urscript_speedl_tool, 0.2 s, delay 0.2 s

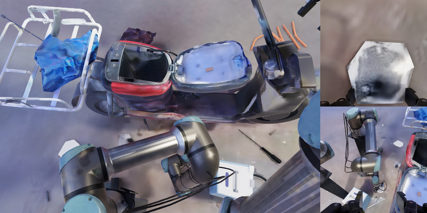R 339 361 392, -52 81 -27, -34 10 94, 62. L 55 1393 220, 0 100 0, 100 0 7, 84. Camera 1397, -8 90 43, 100 9 0

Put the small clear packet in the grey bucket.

speedl(in_tool([0.000, 0.000, 0.000, 0.00, 0.00, 0.00]), a=5) # right
rq_move(75) # right
speedl(in_tool([0.000, 0.002, -0.001, 0.00, 0.00, 0.00]), a=5) # left
rq_move(39) # left
